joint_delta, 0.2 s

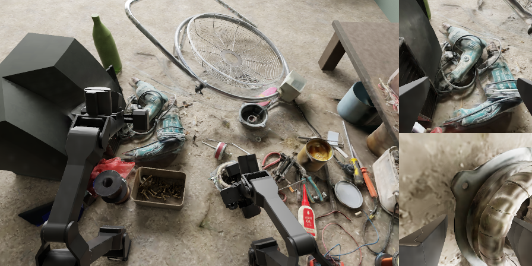R joints 16 68 35 -37 -4 -100, 227 -154 51, 31 16 -94, 84 42 35, 54. L joints 1 70 75 -43 0 0, 355 237 294, 78 2 -62, 2 -100 0, 86. Camera -85 -18 898, 54 2 -84, 7 -100 3

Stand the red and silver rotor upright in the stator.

R502507503492503501499
